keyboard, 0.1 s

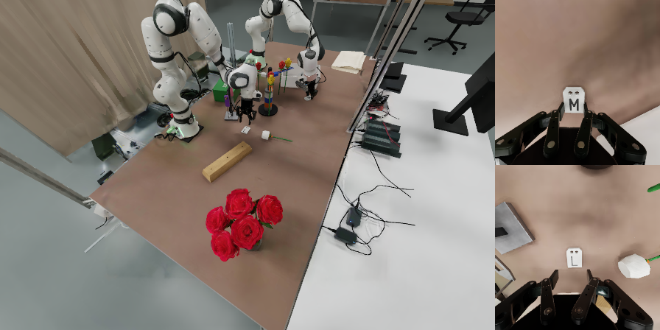R -52 813 961, -13 96 -26, 89 0 -46, 66. L 465 869 1317, 23 96 14, -54 0 84, 43. Camera 882, -4 80 60, 100 5 0

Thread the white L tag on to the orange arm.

R> a1 f8 s1 x1 L> r1 x40
